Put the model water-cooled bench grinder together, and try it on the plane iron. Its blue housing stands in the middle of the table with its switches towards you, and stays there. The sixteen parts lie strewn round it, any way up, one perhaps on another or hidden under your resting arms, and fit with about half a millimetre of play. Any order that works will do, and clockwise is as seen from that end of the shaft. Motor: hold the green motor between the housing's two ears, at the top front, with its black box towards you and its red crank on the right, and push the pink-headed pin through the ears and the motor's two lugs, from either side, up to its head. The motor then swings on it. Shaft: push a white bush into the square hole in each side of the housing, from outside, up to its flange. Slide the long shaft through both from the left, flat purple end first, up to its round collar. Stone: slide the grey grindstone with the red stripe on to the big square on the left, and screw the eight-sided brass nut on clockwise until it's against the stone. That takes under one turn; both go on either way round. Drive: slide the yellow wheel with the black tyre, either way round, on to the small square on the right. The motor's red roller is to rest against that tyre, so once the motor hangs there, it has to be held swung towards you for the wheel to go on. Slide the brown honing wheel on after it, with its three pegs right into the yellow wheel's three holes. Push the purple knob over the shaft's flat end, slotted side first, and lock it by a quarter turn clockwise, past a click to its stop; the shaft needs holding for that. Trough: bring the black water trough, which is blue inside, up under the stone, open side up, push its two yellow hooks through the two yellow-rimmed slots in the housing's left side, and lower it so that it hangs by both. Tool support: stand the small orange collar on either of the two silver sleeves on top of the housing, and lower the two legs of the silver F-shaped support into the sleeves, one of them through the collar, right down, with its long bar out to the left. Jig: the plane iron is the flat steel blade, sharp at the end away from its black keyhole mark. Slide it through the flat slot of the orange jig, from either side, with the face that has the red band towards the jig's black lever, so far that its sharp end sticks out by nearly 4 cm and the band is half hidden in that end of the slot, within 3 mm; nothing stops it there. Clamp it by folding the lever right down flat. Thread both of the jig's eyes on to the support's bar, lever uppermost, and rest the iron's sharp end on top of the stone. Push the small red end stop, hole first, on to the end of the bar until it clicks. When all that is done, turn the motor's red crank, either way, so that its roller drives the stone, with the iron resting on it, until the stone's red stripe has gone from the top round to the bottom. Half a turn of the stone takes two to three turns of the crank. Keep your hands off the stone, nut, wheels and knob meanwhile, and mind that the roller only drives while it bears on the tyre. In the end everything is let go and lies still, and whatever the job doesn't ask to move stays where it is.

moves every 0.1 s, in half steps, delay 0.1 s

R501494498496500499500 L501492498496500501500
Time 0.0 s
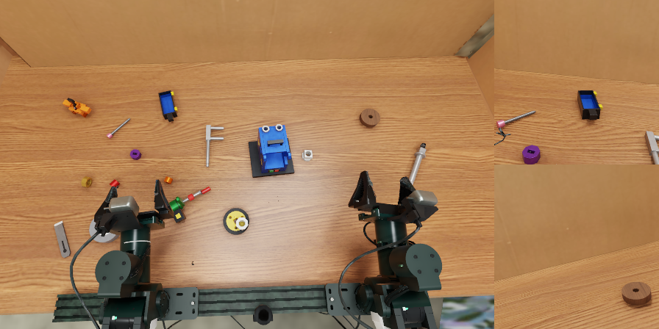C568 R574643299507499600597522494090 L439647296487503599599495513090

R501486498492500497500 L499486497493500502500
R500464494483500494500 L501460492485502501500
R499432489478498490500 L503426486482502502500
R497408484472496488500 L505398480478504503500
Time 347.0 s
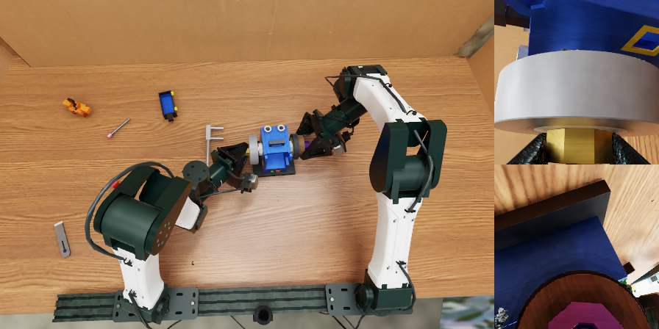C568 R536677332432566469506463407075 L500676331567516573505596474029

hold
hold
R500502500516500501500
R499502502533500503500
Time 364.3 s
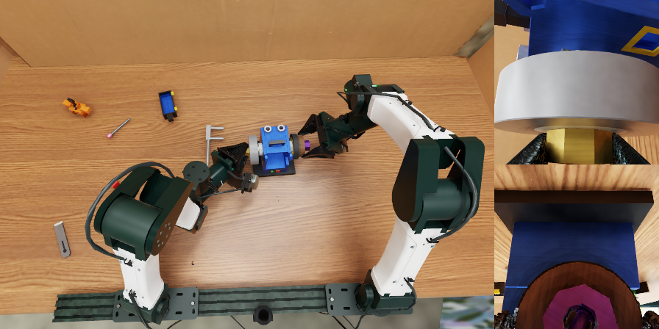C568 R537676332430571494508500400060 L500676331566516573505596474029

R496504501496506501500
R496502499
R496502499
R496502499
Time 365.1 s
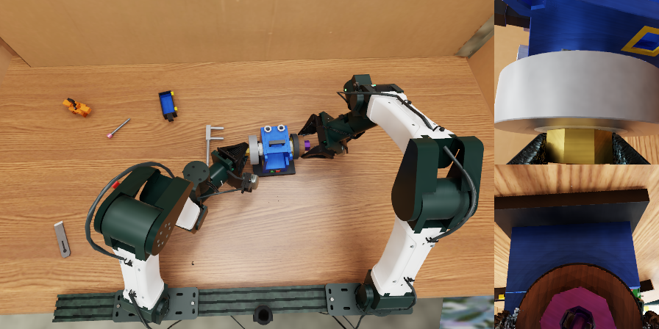C568 R537676332430571494505496400060 L500676331566516573505596474029

R500500500502500501516
R506500502500502500516
R505500498500498500508
R506500496
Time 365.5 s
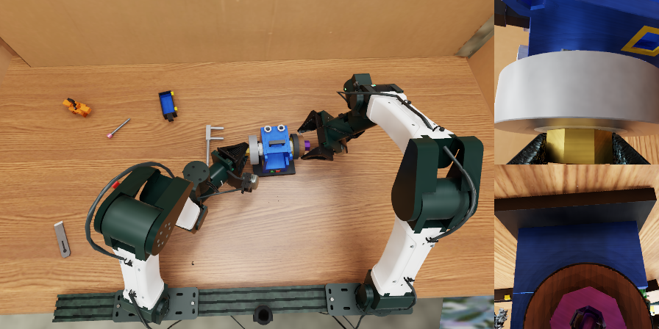C568 R537676333430572495502495400075 L500676331566516573505596474029

R506500496
R506500496504494499500
R506500496504494499500
R506500496
R506500496
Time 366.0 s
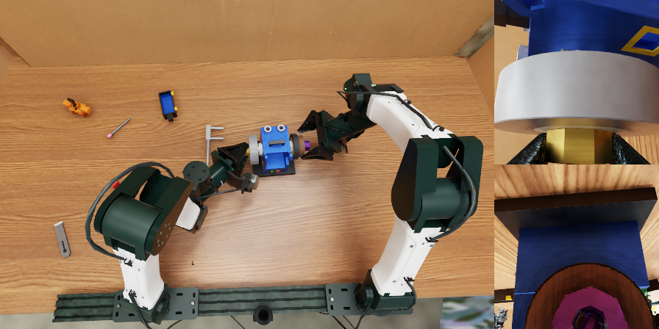C568 R537676333430572495502495400075 L500676331566516573505596474029

R504500495
hold
hold
R500500500516500501500
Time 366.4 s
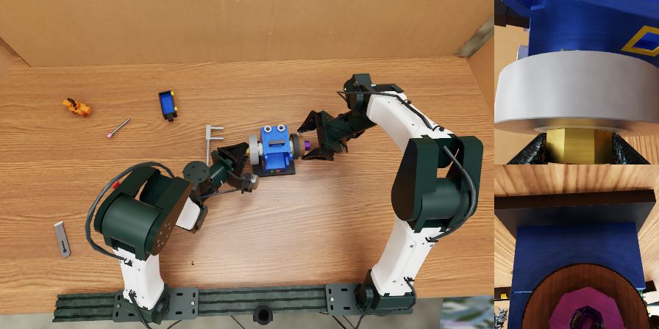C568 R537676333430572495505497400075 L500676331566516573505596474029

R499500502531502502500
R500494494541502504500
R499478489545502505500
R499474489547502505500
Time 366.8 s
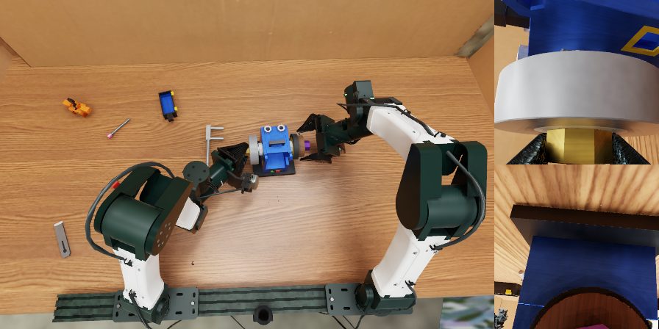C568 R537679334430571507505515401075 L500676331566516573505596474029

R500478487544502507500
R501484484542502506500
R501484484542502508500
R501484484542502508500
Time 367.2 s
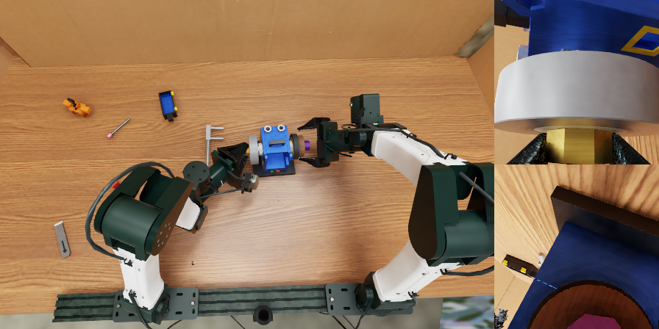C568 R537678335429564527506544410075 L500676331566516573505596474029

R503484484542502508500
R503486484525502507500
R505488485509502505500
R505486491
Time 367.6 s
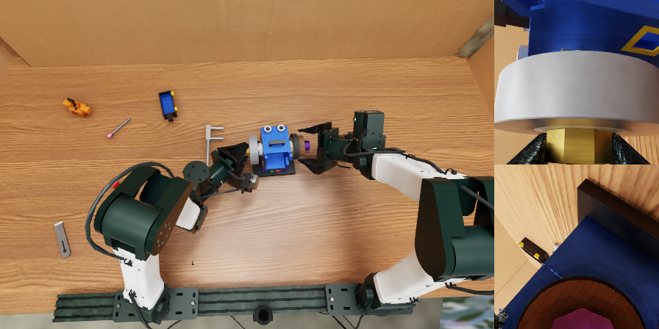C568 R537678334427556539505561421075 L500676331566516573505596474029

R504482495
R504482495
R504482495
R503486497
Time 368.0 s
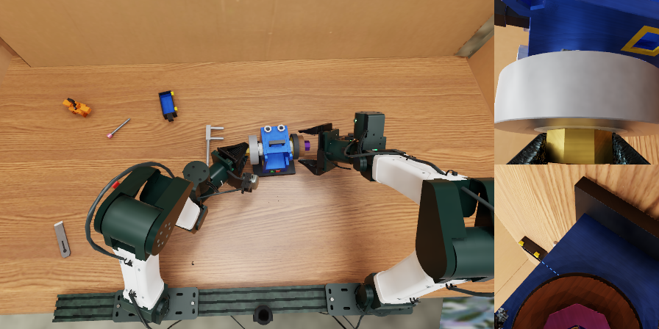C568 R537677333427555539505562422075 L500676331566516573505596474029

R503492497
hold
hold
hold
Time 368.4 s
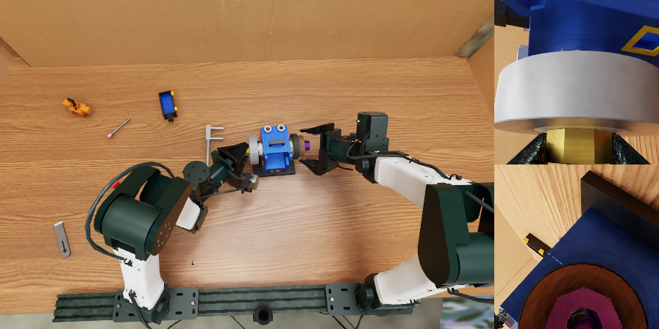C568 R537676333426554541503563422075 L500676331566516573505596474029

R500500500500500500495
R500500500500500500495
R500500500500500500495
R500500500500500500495
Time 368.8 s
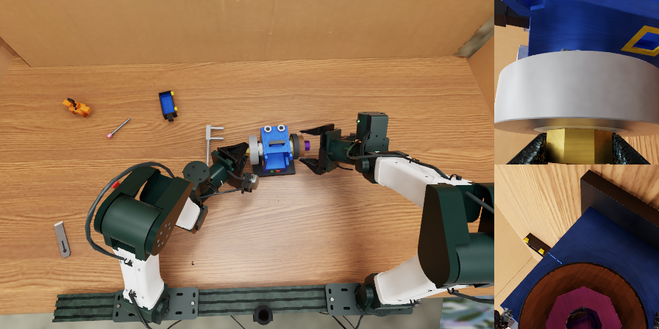C568 R537675333426554541503563422071 L500676331566516573505596474029

R500500500500500500495
R500500500500500500495
R500500500500500500495
R500500500500500500495
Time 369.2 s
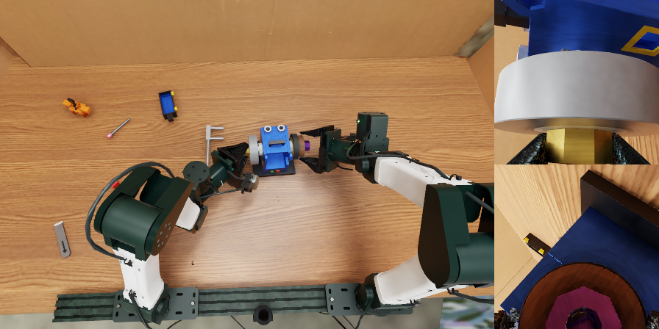C568 R537676333426554540503563422063 L500676331566516573505596474029

R499500502500500500495
R499498502500500500495
R499498502500500500495
R499498502500500500495
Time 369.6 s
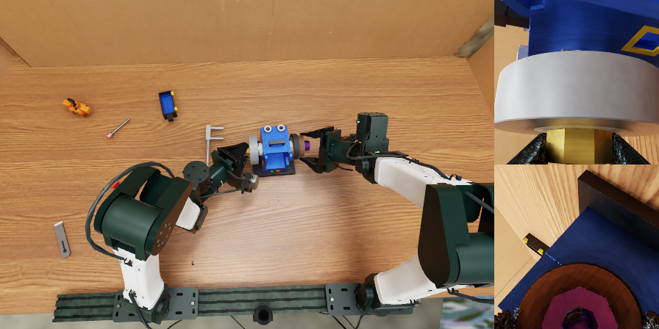C568 R537676332426554540503562422060 L500676331566516573505596474029

R499498502501500498508
hold
hold
hold
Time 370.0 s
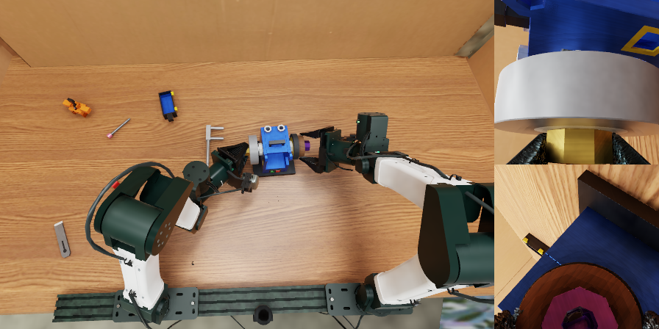C568 R537676332426554540503562422060 L500676331566516573505596474029

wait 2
R501498504
R501498504
R501498504
R501498504
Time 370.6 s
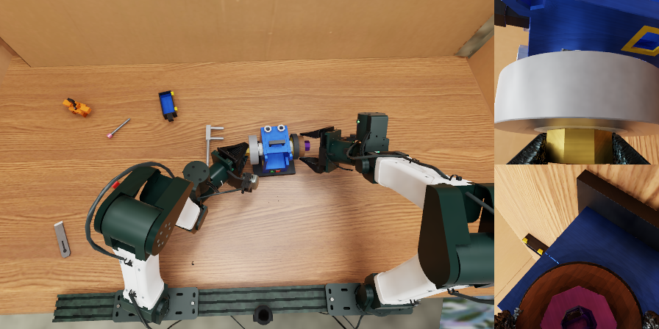C568 R537676332426555540503562422060 L500676331566516573505596474029

R501498504
R499498504
hold
R497500501485500499500
R496502499469498498500
R496502501461498497500
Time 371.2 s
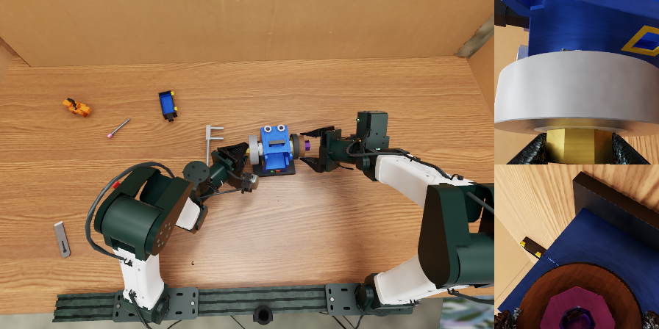C568 R538676332428558537504557418060 L500676331566516573505596474029

R492502499459496503500
R491502501456498504500
R491506501454500505500
R490506503454502505500
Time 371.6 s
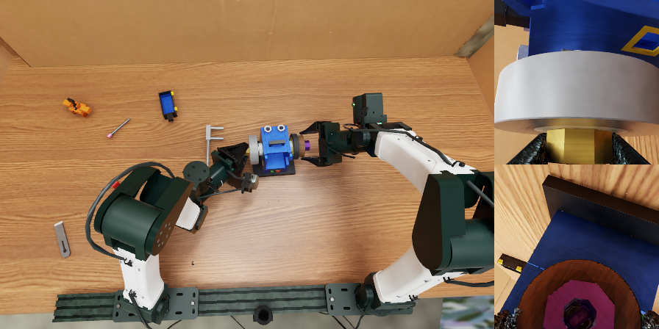C568 R538675332430569521507536407060 L500676331566516573505596474029

R490508503452504505500
R492510506466504505500
R492512506481506506500
R493512502487506506500
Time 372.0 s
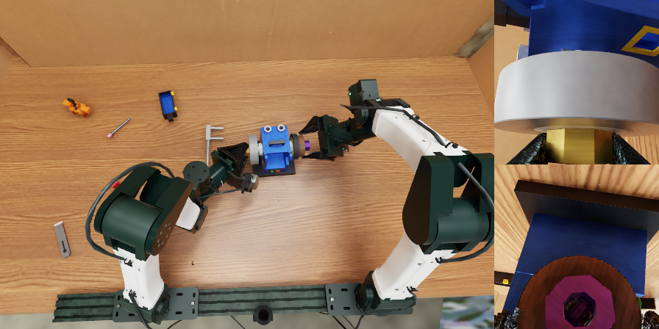C568 R538675332431572507508518402060 L500676331566516573505596474029

R493512502489506507500
R493512502489506507500
R493512502489506507500
R493512502489504507500
R493512502491504508500
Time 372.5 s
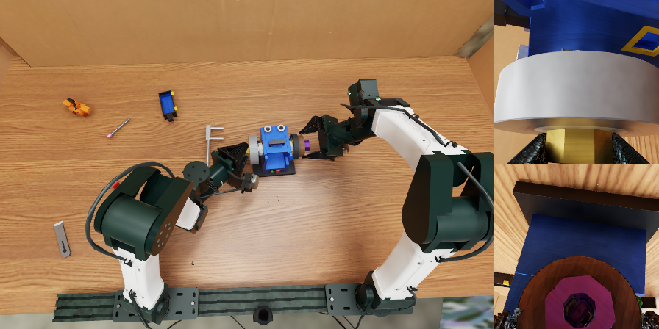C568 R538675332431572507507516402060 L500676331566516573505596474029

R493510502492504506500
R493510502494504506500
R493510502494502506500
R495510502494502506500
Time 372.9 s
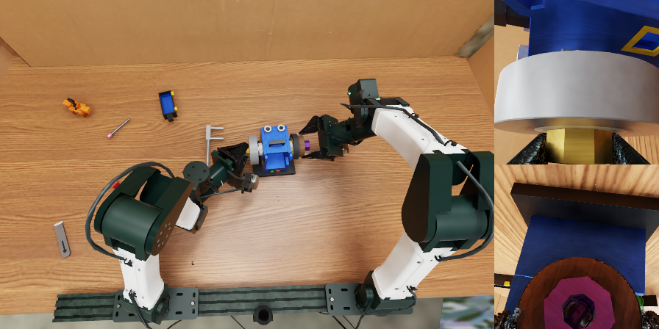C568 R538675332431572506506515401060 L500676331566516573505596474029

R495510502496502505500
R495510502
R496508501
R496508501
R496508501
R496510501
R496508501
R496508501
R496508501 L499500502500496500514
R496508501 L499502502500496500514
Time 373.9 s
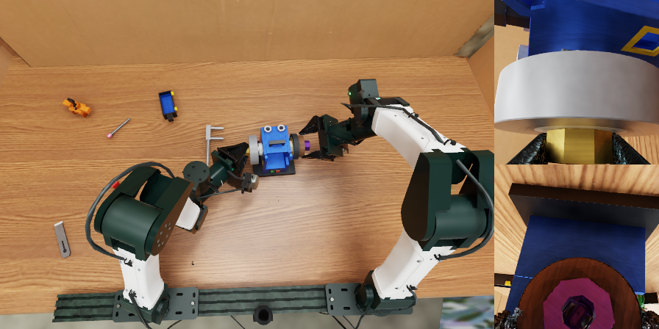C568 R538675332430571506506514401060 L500676331566516573505596474029

R496508501 L499502502499496502512
R496506499
R496506499
R496506499
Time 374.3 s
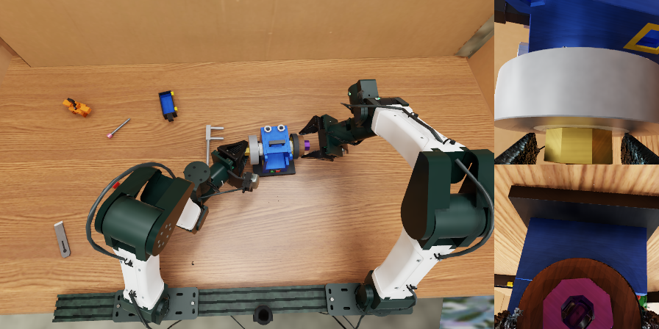C568 R538675332430571506504512401060 L500676331565516574505596474041

R496506499 L488500492500502500500
R496506499 L476500483501504498500
R496506499 L466498469
R496506499 L462498462
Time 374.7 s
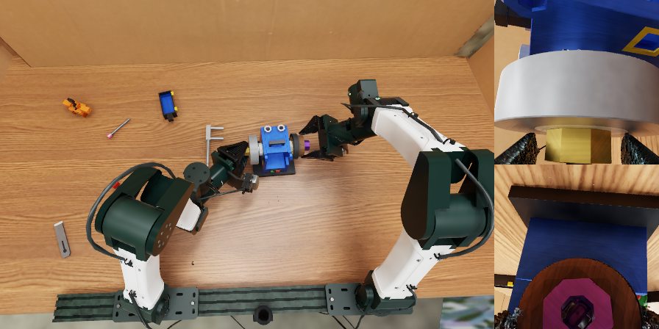C568 R538675332430571506504512401060 L500676330566516573505597474041

R496506499 L456496468
R496506499 L462492481
R496506499 L465490484
R496506499 L468480487504496499500
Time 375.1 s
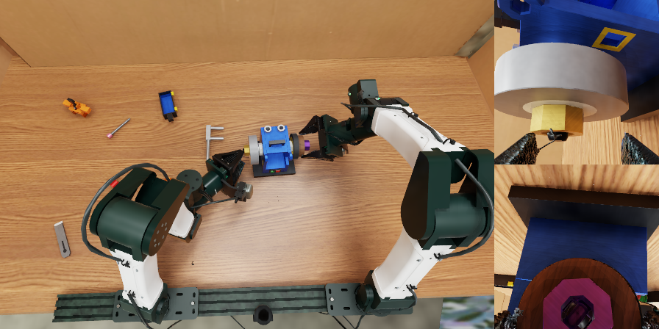C568 R538675332430571506504512401060 L497677325568518571505596472041

R496506499 L466480488504494499500
R496506499 L466480488506494500500
R496506499 L466482488506494500500
R496506499 L466482488504494499500
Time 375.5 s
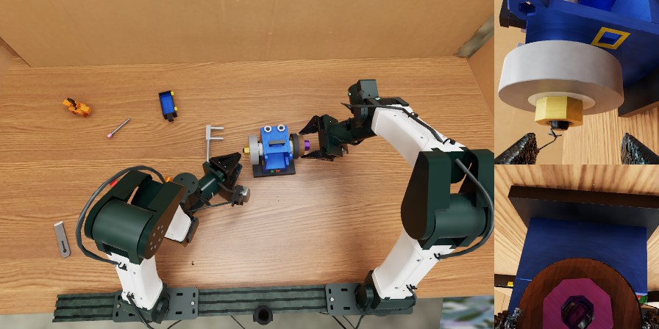C568 R538675332430571506504512401060 L495677322568518571505596472041

R496506499 L469482491504494499500
R496506499 L473482497506494500500
R496506499 L477484500506494500500
R496506499 L477484500504494499500
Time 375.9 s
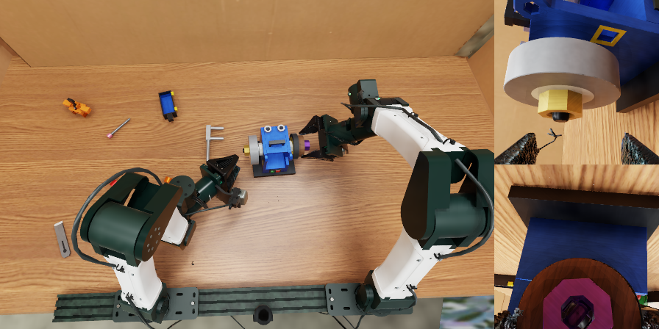C568 R538675332430571506504512401060 L494676321568517571505596472041

R496506499 L477486500504494501500
R496506499 L476486502504494501500
R496506499 L482490502504494501500
R496506499 L492498499
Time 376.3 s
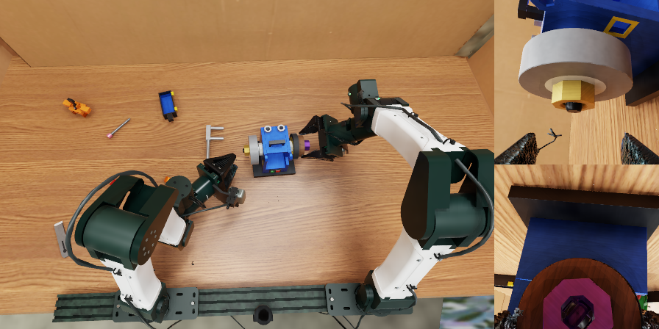C568 R538675332430571506504512401060 L492674321567516572505596474041

R496506499 L496502499
R496506499 L497498503
R496506499 L497498503
R496506499 L497498503
R496506499 L497500503
R496506499
R496506499502498501514
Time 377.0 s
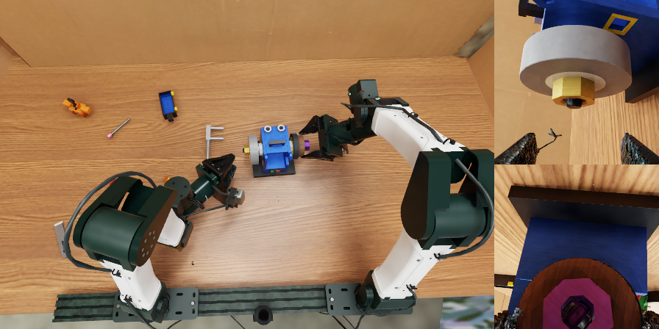C568 R538675332430571506504512401060 L492674321567516573505596474041

R496506499502498501514
R496504494500496500507
R498506489
R499506489
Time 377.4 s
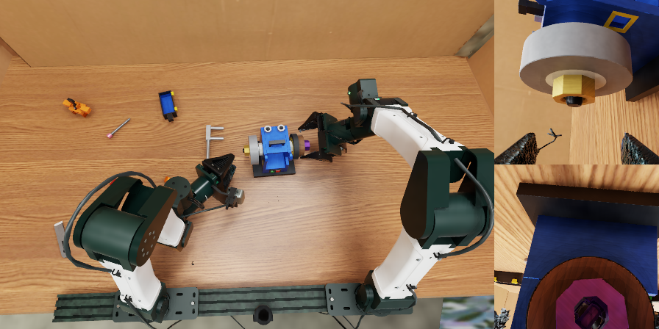C568 R537675333429570507503514401073 L491674321566516573505596474041

R503506492
R510500495
R518494496499502497500
R523488501
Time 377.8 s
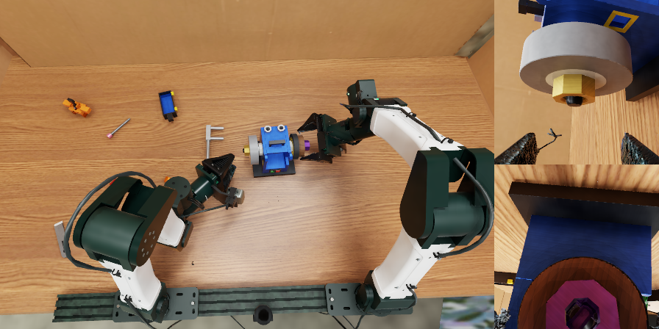C568 R537676332429570506505513401073 L491674321566516573505596474042

R524484504
R536470506
R544456509507502498500
R549448511510502497500
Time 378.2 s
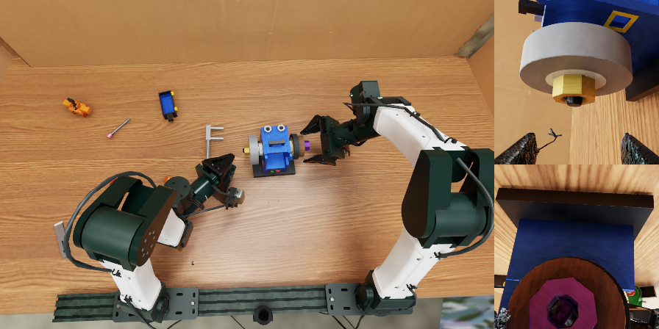C568 R539675331429570503504509400073 L491674321566516573505596474042

R549442512511502498500
R536452512513500498500
R523464514515500499500
R513472511513500498500
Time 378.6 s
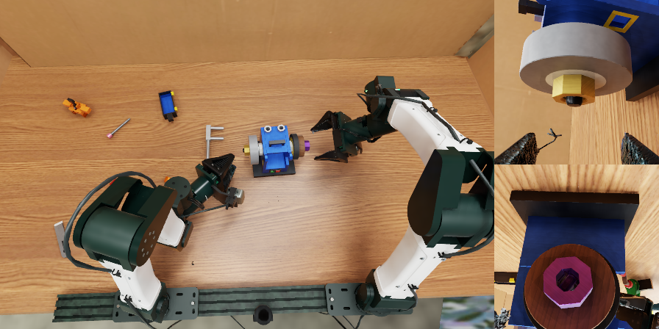C568 R545671330429570503503507400073 L491674321566516573505596474042

R509472510511500498500
R510472508510502497500
R509472510509502499500
R510474508509502499500
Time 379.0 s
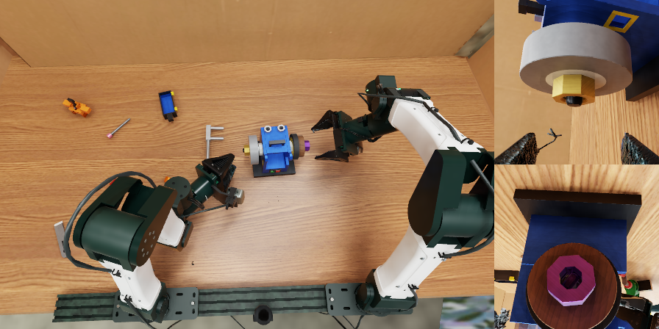C568 R545670331429570503504509400073 L491674321566516573505596474042

R508482507507502498500
R504492501
hold
hold
